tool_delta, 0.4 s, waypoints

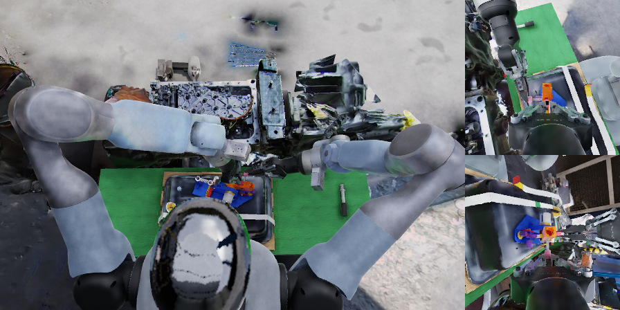R 65 1071 385, -88 48 1, -47 -87 16, 12. L 37 1047 345, 31 95 -9, -31 0 -95, 8. Camera 1726, 1 92 38, 100 -1 0

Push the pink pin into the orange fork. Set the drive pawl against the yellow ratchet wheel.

R507500502500501500488 L500500500500500500492
